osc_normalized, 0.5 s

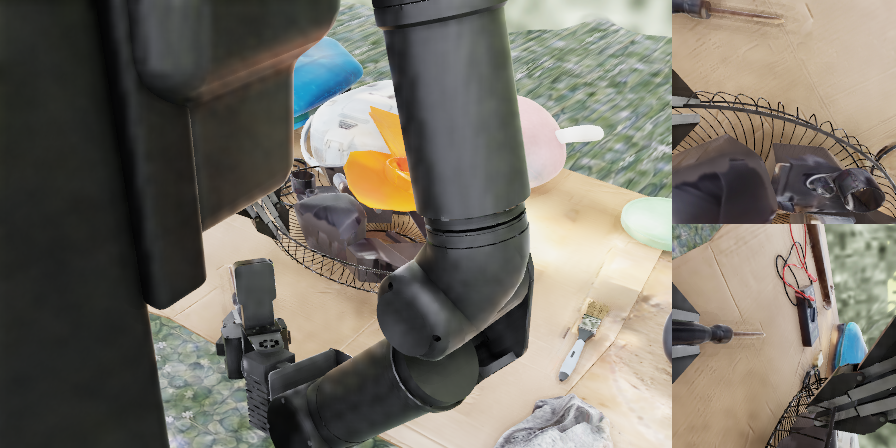R 106 84 28, 57 75 -33, 79 -61 -2, 17. L 205 111 118, 38 -19 -91, 80 -42 42, 5. Camera -496 -546 756, 65 52 -55, 62 -79 0

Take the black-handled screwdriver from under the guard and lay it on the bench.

[0.034, 0.076, -0.045, -0.002, 0.005, 0.032, 1.00, 0.000, 0.000, 0.000, 0.000, 0.000, 0.000, 1.00]
